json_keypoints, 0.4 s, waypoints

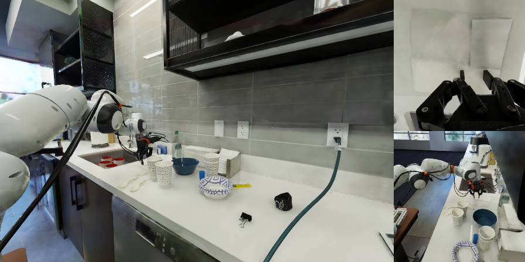R 622 523 22, 13 0 -99, -99 -7 -13, 39. Camera 112 -436 347, 73 67 -10, 68 -74 0
{"arm": {"points": [606.2, 522.9, 140.5, 650.9, 525.3, 25.4, 592.8, 521.3, 17.7]}}

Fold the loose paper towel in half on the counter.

{"arm": {"points": [605.6, 522.2, 140.5, 631.2, 523.2, 22.9, 611.3, 521.9, 20.2]}}
